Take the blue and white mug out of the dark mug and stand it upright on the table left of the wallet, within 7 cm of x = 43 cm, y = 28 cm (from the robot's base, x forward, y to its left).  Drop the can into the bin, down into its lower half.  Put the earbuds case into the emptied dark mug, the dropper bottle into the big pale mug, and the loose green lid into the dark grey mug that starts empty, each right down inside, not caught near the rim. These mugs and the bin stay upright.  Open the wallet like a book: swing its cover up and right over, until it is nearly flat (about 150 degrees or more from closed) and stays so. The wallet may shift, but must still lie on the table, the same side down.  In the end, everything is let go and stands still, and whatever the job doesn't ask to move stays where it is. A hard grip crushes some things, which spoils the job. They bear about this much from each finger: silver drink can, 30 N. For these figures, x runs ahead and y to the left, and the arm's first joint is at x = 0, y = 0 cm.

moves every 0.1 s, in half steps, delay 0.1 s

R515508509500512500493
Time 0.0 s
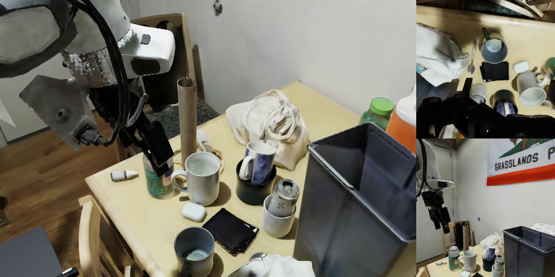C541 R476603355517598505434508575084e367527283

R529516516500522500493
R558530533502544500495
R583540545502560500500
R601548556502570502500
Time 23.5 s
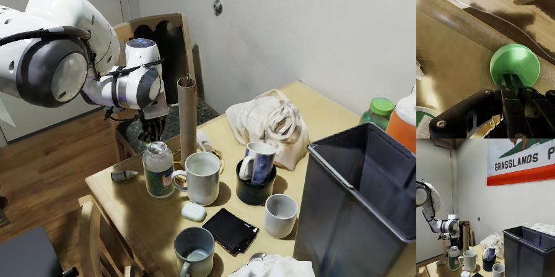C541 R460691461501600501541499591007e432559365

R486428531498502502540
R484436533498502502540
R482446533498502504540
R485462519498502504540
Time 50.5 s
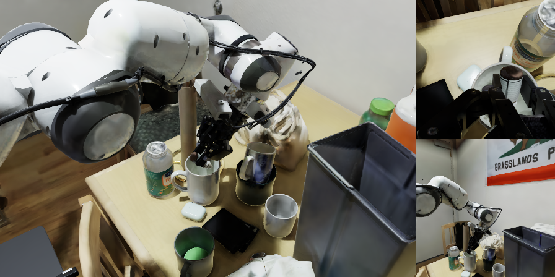C541 R492663417444580479464500593026e455565350

R506528494
R506516494
R508510494
R508508494498496496514
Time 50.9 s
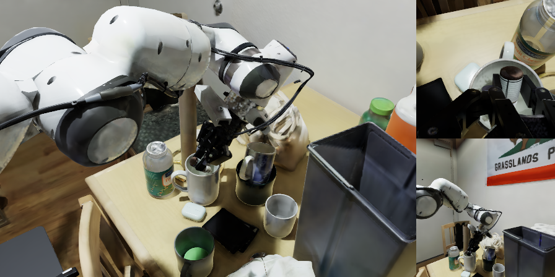C541 R492666417444580479465500593026e455566350

R508508494498496496508
R506508494498498496508
R506506494
R504506496
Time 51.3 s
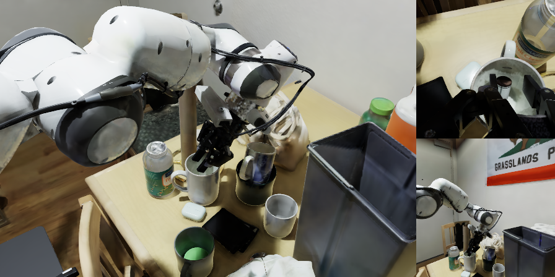C541 R493667417445580479464500593033e455567350

R500504498
R500502498
hold
hold
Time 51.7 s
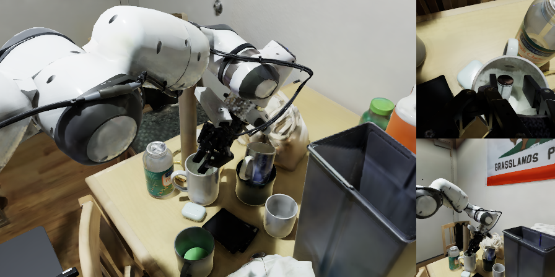C541 R493667416446581477463501593033e455566350

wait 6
R502468502
R506440504
R512398503506492496500
R518366503510484493500
R532358502517466483511
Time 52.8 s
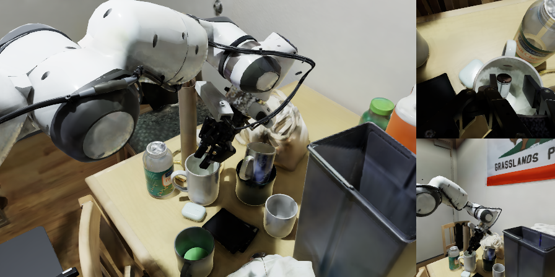C541 R495661417448582478462501593033e454564350

R544362502525450475511
R580392505528440468509
R613422508532438466500
R647462512530440468500
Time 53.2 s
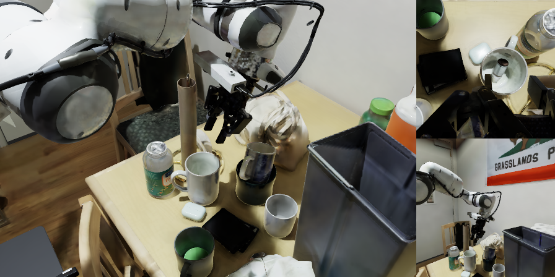C541 R505642418465591479441496581044e450555347

R671488514528444472500
R677516518530444472500
R676538524534440470500
R631554523530446472500
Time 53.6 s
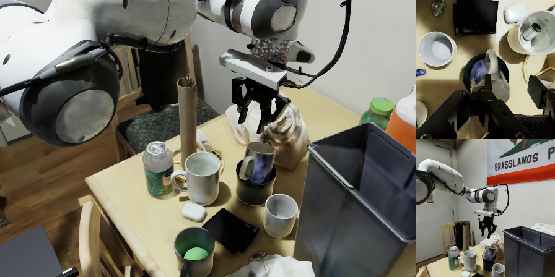C541 R528638419487598486419497559044e451555345

R585558519527450476500
R539542514517468485500
R509522510510480493500
R494504504504490498500
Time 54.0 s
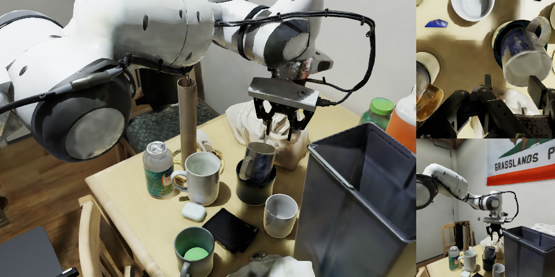C541 R543646421501600498408502540044e455558343

R492494502
R494490500
R494492498
R496494496
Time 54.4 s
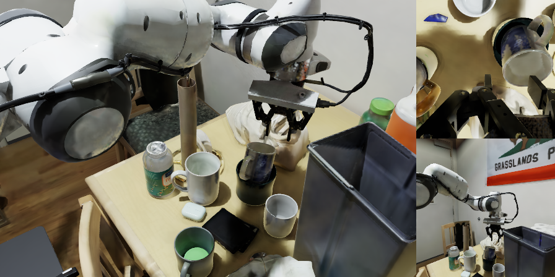C541 R543647422502600499407502537044e455557343

R498498496
hold
hold
hold
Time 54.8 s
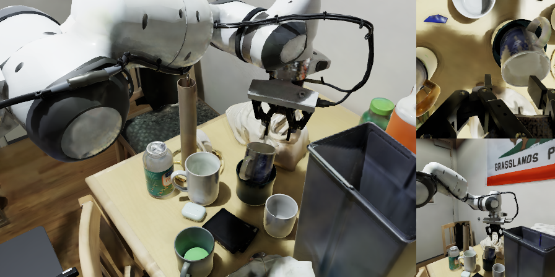C541 R542646422501600499407502537044e454556342

hold
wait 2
R500526502
R500550502500504500500
R500570502
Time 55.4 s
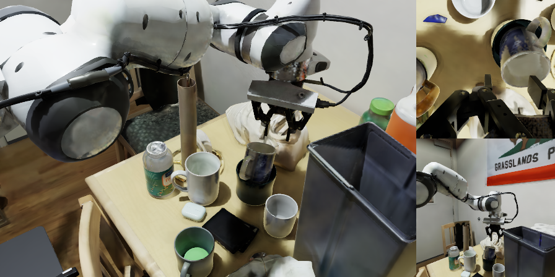C541 R542647422501600499407502536044e455557342

R502582500
R506578500500506500500
R508570500500506498500
R508560502500506498500
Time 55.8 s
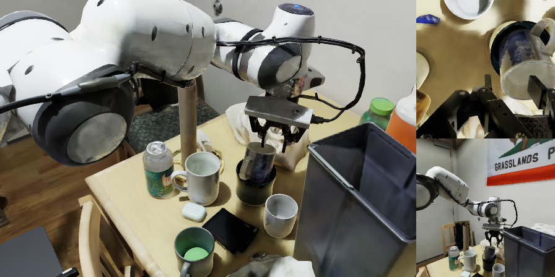C541 R541657422501600499407501536044e456559343

R508554502498506498500
R508538502498506498500
R510526503498506498500
R510516503500506498500
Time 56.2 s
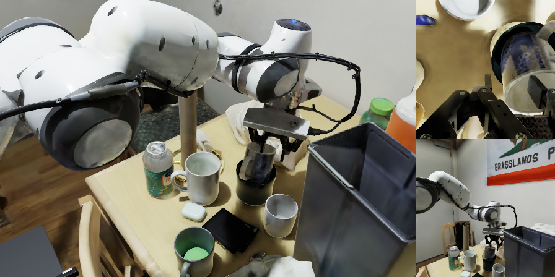C541 R541663421501600499407501536044e457561343

R510510503500506498500
R510510503498506498500
R508510502498506500500
R508510504498506500460
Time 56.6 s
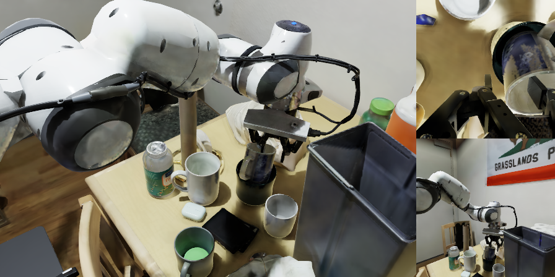C541 R541664421501600500407501537044e457561343

R506506506498504500460
R506502508500502500460
R504500506500502500468
R502498504500500500478
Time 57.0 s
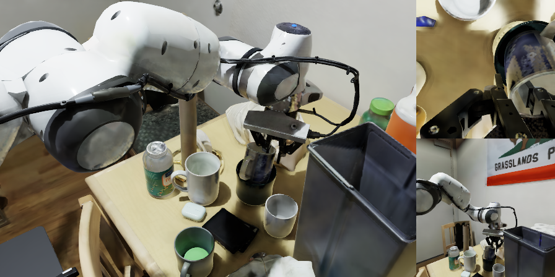C541 R542665422501600499408502538017e457562344

R500498500500500500488
R500498498500500500491
R500498498500500500491
R500498498500500500491
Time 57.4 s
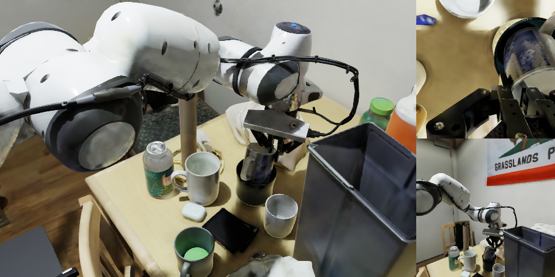C541 R542665422502600499408502539009e457562344

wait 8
R500470498
R500444498
R496406498
R490376499
R474350499502506500491
R458336502506514498491
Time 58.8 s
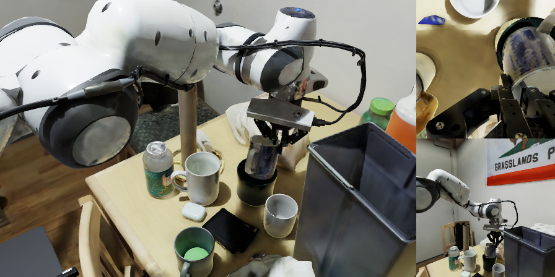C541 R544655421503600498408503539008e455559343

R418342497512528493491
R383352487516540491491
R336392465516542491491
R307426447513540489491
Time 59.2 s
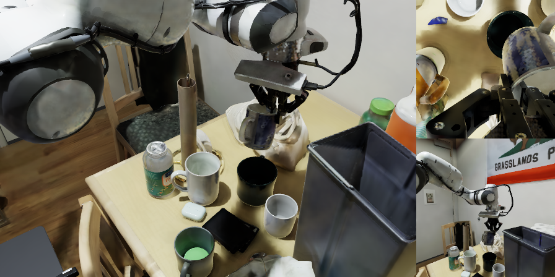C541 R538633423508600503415505552008e447546339

R286464432511538489491
R275486423511536489491
R271498427513538487491
R274500433513538485491
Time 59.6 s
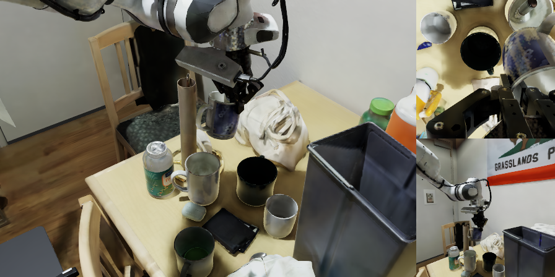C541 R513625419513599507426506567008e427529329

R277500449515540485491
R282498462515540483491
R291498480515540481491
R299498493515540479491
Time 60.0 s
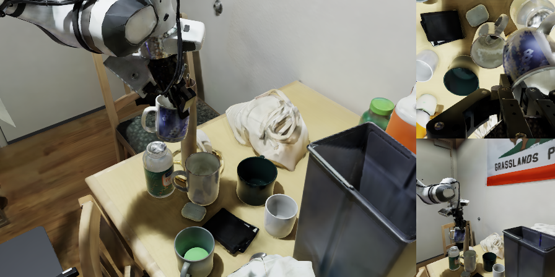C541 R482626416520598509442504581008e406521318

R314524503515542479491
R328548508515542477491
R370596503511530483491
R406636499507518488491
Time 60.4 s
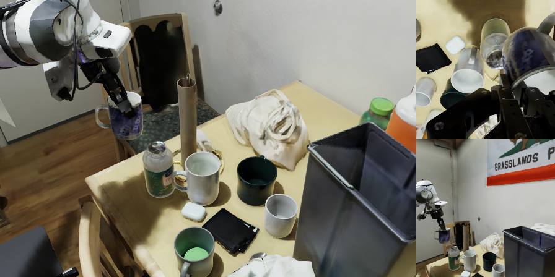C541 R453629420530595510460503592008e394519313

R452666495506508494491
R482686497
R492680502504500504491
R488668509505498510491
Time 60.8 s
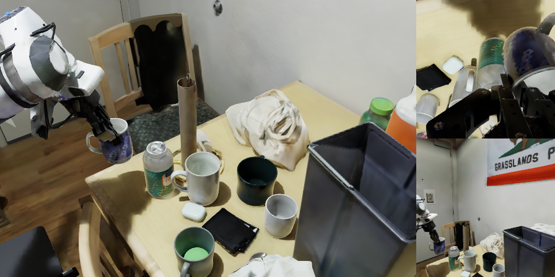C541 R446651418538592509466505594008e400521320

R483628517505498510491
R483592523505498510491
R483562525504498506491
R481546523504496504491
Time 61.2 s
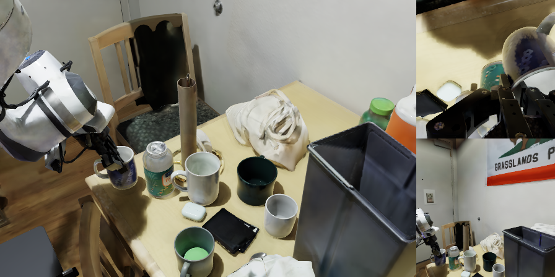C541 R447670417535593508467504594008e418526331

R481540519504496502491
R481538515
R483526511
R483516511
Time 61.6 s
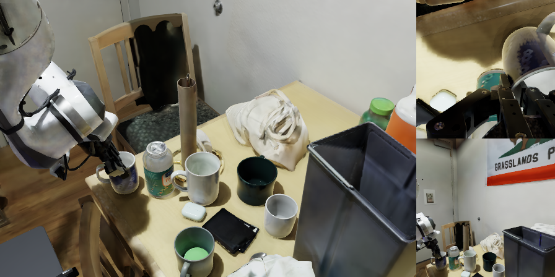C541 R447676418535593509467503594008e423529335

R482506509
R484500509
R482500507
R482500505
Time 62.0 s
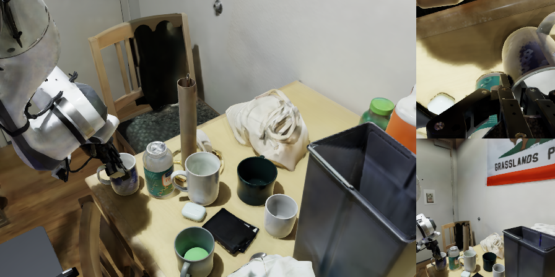C541 R446678419534593509466503594008e424531337

R484500505502496500523
R488500503502498502523
R492500500502498502523
R496500498500500502514
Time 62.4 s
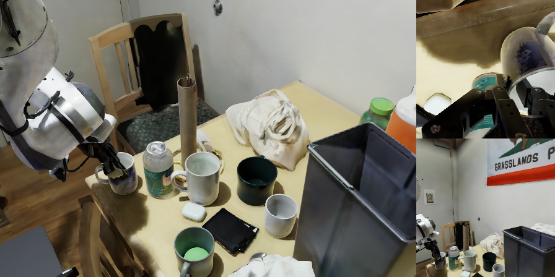C541 R445678420534593511465502594023e424531337

R498500496
R498502494
R498502494
R498502494
R498502494
R498502494
R498502494
R498500496
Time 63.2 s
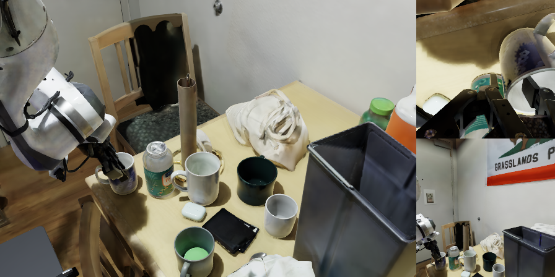C541 R445678420534593511465502594032e424531337

hold
hold
hold
hold
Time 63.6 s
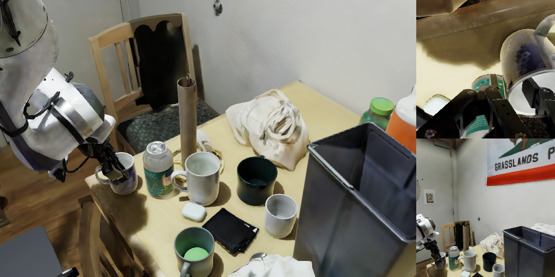C541 R444678419534593511465502594032e424531337

R500474498
R498448498
R502414496
R508386492
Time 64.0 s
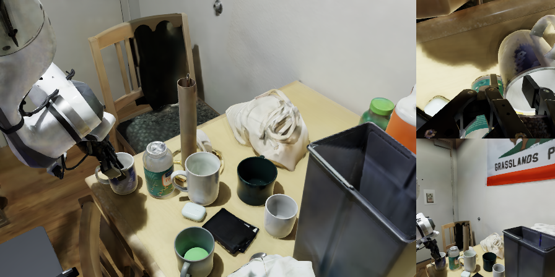C541 R443674420531594510467501594032e421528334

R536388472500476494500
R562400454498456494500
R602432426498448496540
R629458409496448496540
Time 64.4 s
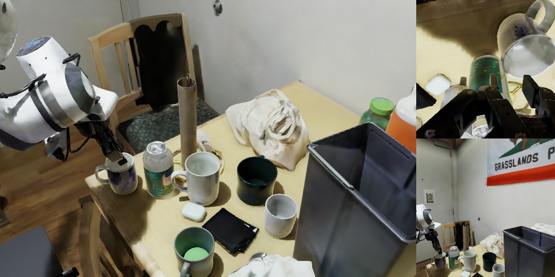C541 R449660418529595514454501589034e412523326

R645480400496448498540
R649492399496448498530
R643520414496440500520
R632538428496434500511
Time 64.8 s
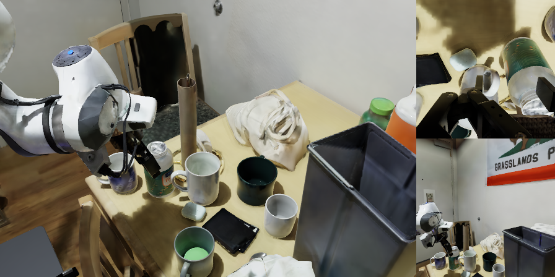C541 R468658405525595518438501578067e410521320

R603542450496442500500e578520506
R591582473496438502500e625540517
R580614495496434504500
R557622523498444506500
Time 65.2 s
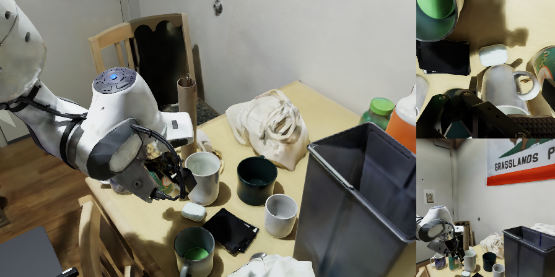C541 R483663395520596521419504559074e418523320

R542618538500452508500
R528586538500468506500
R520554533500480502500
R517526523500488500500
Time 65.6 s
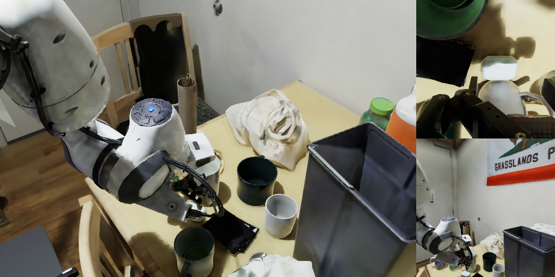C541 R487678397512596524409501542074e435531323

R515510517500490498500
R511504513500492496500
R509504512500492496500
R507506510498494498500
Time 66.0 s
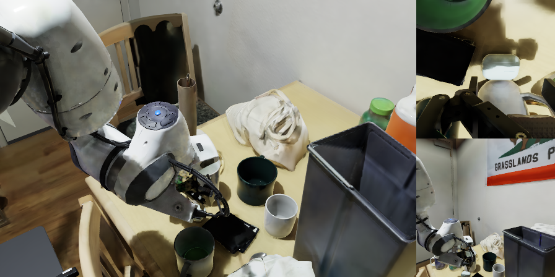C541 R489679398512596525408501539074e439533324

R504508508
R504506504
R502504500
hold
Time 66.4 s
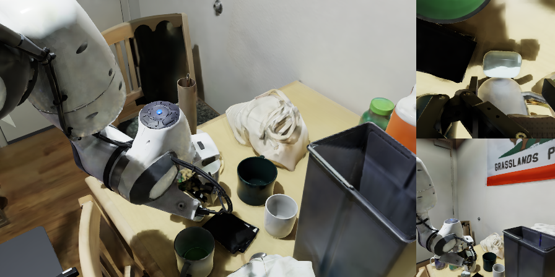C541 R489680399512596525407502537074e439533324

hold
hold
hold
hold
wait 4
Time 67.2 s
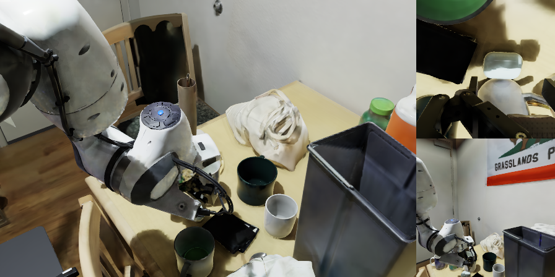C541 R490680399512596524407502537074e440534325

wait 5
R500516504
R502534508
R505550514
R505562520
R507564524
R509562524506502502500
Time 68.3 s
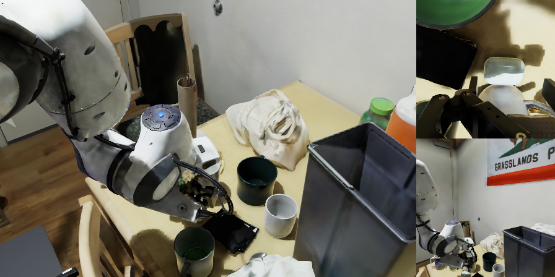C541 R490685399512597522407503537074e441536328

R509556524506502500500
R511552521506502500500
R511550521
R509550522
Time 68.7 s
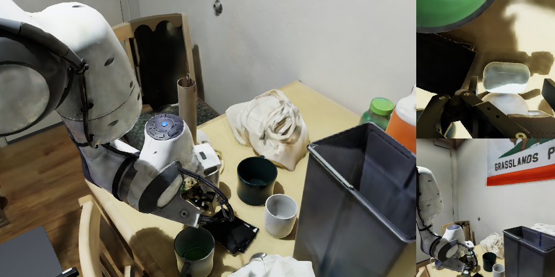C541 R490690401511597523407502537074e444540332

R507540518
R507532514
R505524512
R505518510
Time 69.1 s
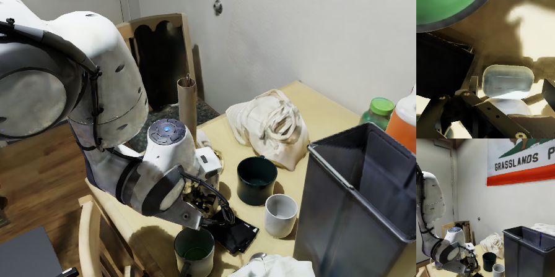C541 R491693402511597523407502536074e446542334

R504516508
R504516508
R502516506
R502512504
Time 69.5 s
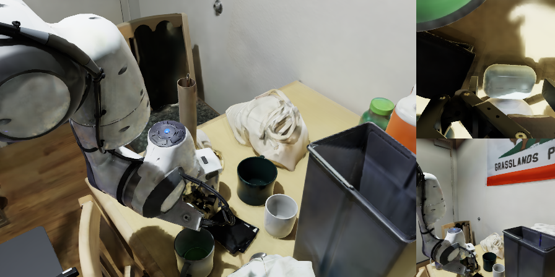C541 R491694403512596524407502537074e447543335

R500508504
hold
hold
R500496500
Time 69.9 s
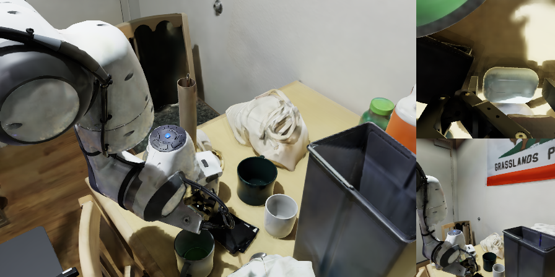C541 R491696403512596525407502537074e448545335

R500496498
R500496496
R500496496
R500496496
R500496496
R500496496
R500496496
R500496498
R500496498
R500496498
R498496496
R498498496
R498500496
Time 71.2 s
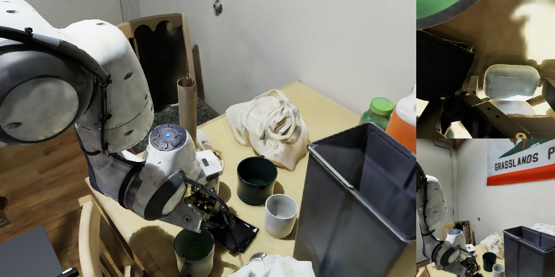C541 R492696404512596525407502537074e448545335

R496500496
R496500496
R496500496498500502460
R498500496500500500460
R498500498500500500460
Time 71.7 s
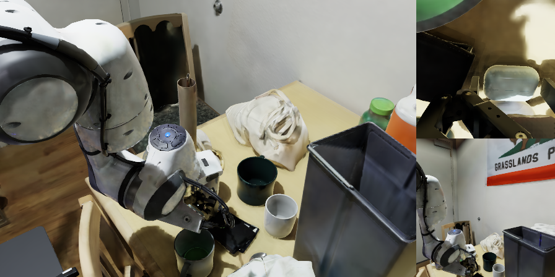C541 R491696403512596525407502537066e448545335

R498500500500500500460
R498500500500500500460
R500500502500500500460
R500500502500500500460
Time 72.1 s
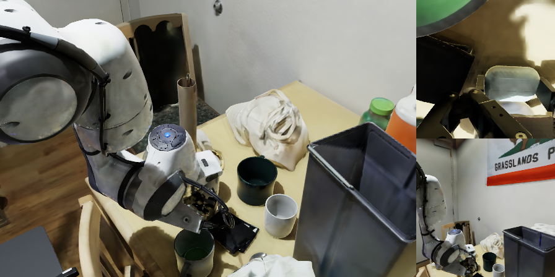C541 R491696403512596525407502537060e448544335

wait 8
R498476494
R495452488
R491418478
R488392467
R494378460
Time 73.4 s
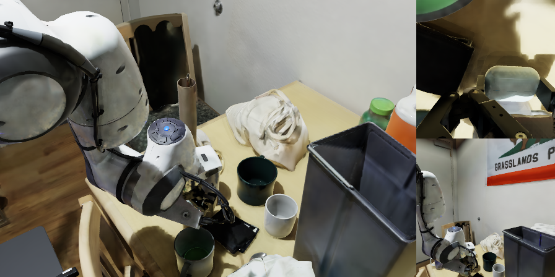C541 R491690403511596525407501538060e445541331

R502372456
R532372460492506502490
R558374467484514507490
R596396501479522511490
